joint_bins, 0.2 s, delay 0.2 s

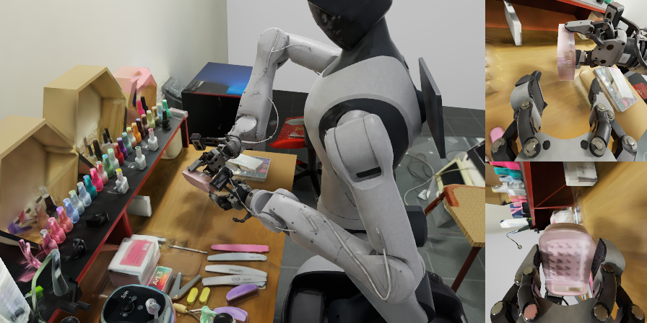R joints -160 74 123 -102 98 -31 -25, 475 45 131, 61 70 -36, -15 -35 -93, 76. L joints 111 -63 -75 -130 53 3 -16, 366 108 150, 83 -50 -25, -39 -84 38, 65. Camera 88 950 890, 19 -79 -58, -97 -23 0

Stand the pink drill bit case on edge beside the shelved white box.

128 128 128 128 128 128 128 75 114 122 135 138 131 130 124 140
